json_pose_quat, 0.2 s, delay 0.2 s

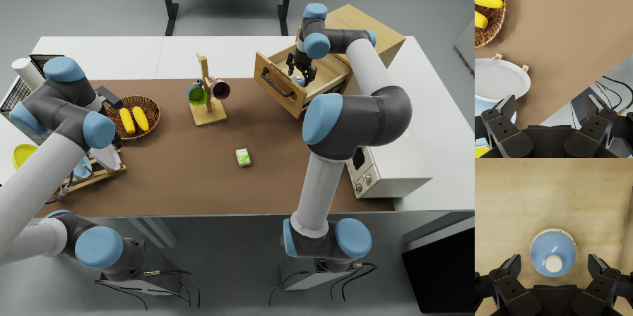R 666 -315 251, -2 0 -100, -83 -56 1, 83. L 328 384 309, 0 0 -100, -66 -75 0, 85. Camera -193 -9 1022, 52 -3 -85, -4 -100 1
{"right": {"position": [0.666, -0.315, 0.251], "rotation": [0.003, 0.882, -0.472, -0.009], "gripper": 0.083}, "left": {"position": [0.328, 0.384, 0.309], "rotation": [0.000, 0.935, -0.354, -0.002], "gripper": 0.085}}

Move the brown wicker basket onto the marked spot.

{"right": {"position": [0.667, -0.315, 0.290], "rotation": [0.001, 0.882, -0.472, -0.004]}}
